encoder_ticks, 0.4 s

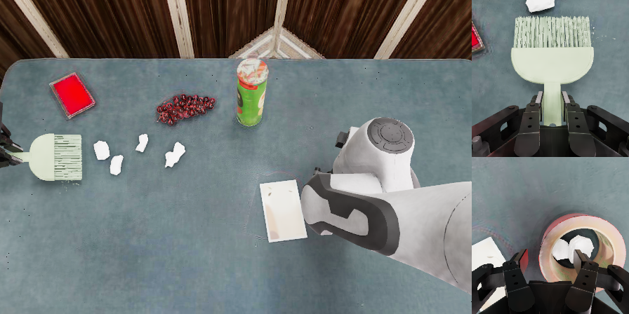R joints 10 12 -3 -146 1 158 -25, 450 -196 48, 0 0 -100, -23 -97 0, 58. L joints 18 19 18 -123 -20 136 80, 457 561 106, 4 -14 -99, -96 -27 0, 21. Camera 204 20 859, 36 3 -93, 9 -100 0
2157,2184,2015,383,2057,3846,1760,58,2256,2263,2256,648,1824,3599,2961,21

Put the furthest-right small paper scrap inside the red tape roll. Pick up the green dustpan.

2159,2072,2016,369,2055,3750,1763,58,2256,2263,2256,648,1824,3599,2961,0
